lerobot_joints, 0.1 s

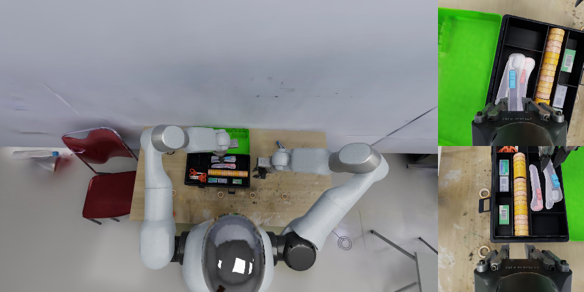R joints -132 -54 52 112 66 -14 -15, 356 -161 162, 3 31 -95, 100 -6 1, 27. L joints -37 -85 116 -86 -96 36 16, 444 15 137, 0 -4 -100, -99 -16 0, 26. Camera 34 32 1465, 35 0 -94, 1 -100 0
{"right_j1.pos": -131.8, "right_j2.pos": -53.6, "right_j3.pos": 52.2, "right_j4.pos": 112.2, "right_j5.pos": 66.4, "right_j6.pos": -13.9, "right_j7.pos": -15.1, "right_grip.pos": 27, "left_j1.pos": -37.1, "left_j2.pos": -85.3, "left_j3.pos": 115.7, "left_j4.pos": -85.5, "left_j5.pos": -95.8, "left_j6.pos": 36.5, "left_j7.pos": 15.6, "left_grip.pos": 26}

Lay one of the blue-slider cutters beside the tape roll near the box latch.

{"right_j1.pos": -131.8, "right_j2.pos": -53.6, "right_j3.pos": 52.2, "right_j4.pos": 112.2, "right_j5.pos": 66.4, "right_j6.pos": -13.9, "right_j7.pos": -15.1, "right_grip.pos": 26, "left_j1.pos": -39.1, "left_j2.pos": -85.7, "left_j3.pos": 116.7, "left_j4.pos": -85.6, "left_j5.pos": -91.4, "left_j6.pos": 35.1, "left_j7.pos": 23.0, "left_grip.pos": 0}
